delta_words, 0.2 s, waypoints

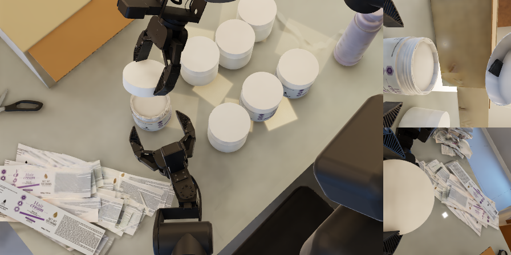R -103 1014 447, -37 73 -57, -48 37 79, 100. L -94 1161 426, -36 21 91, 93 0 36, 108. Camera 1214, 0 95 32, 100 0 0

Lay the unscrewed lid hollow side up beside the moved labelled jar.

R up 44 away 6 tipnear 12 cw 8 close 41 L right 8 up 45 near 18 tipaway 3 cw 7 tipright 1 open 1
